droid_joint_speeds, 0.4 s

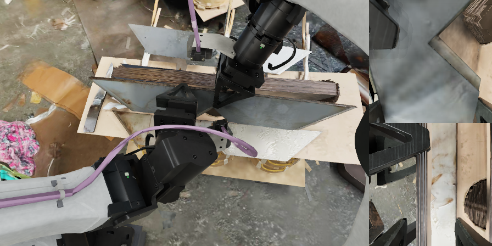R joints 24 119 99 -82 -33 -65, 288 -3 126, -37 42 -83, 91 1 -41, 41. L joints -56 75 19 19 -50 61, 266 65 110, 92 0 -39, -39 2 -92, 75. Camera 50 -5 559, 37 13 -92, 15 -99 -8

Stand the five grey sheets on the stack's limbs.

[0.00, 0.01, 0.02, -0.02, 0.01, -0.01, 0.55, 0.00, 0.00, 0.00, 0.00, 0.00, 0.00, 0.62]
